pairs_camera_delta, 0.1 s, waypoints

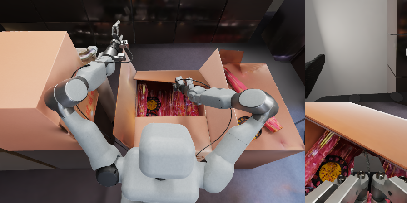R 144 -127 1231, -36 -27 89, 89 -38 24, 0. L -197 -452 1032, 15 -89 43, 1 43 90, 100. Camera 1861, 1 -51 -86

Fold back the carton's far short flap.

R: position x=+7 y=-69 z=-28 rotation rx=+4.7 ry=-0.5 rz=+2.6 | L: position x=-1 y=-1 z=+0 rotation rx=+0.3 ry=+0.0 rz=+0.1
